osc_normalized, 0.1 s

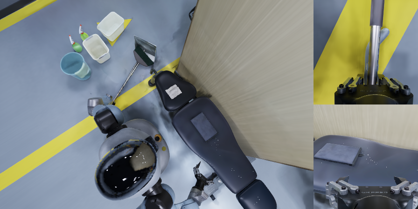R 297 -335 565, 78 21 -59, 25 -97 -2, 104. L -55 573 19, 1 14 -99, -44 89 13, 29. Camera 143 26 1634, 11 16 -98, 82 -57 0

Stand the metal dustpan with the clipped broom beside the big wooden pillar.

[0.000, 0.000, 0.000, 0.000, 0.000, 0.000, -1.00, -0.020, 0.017, 0.026, -0.014, 0.015, -0.022, 1.00]
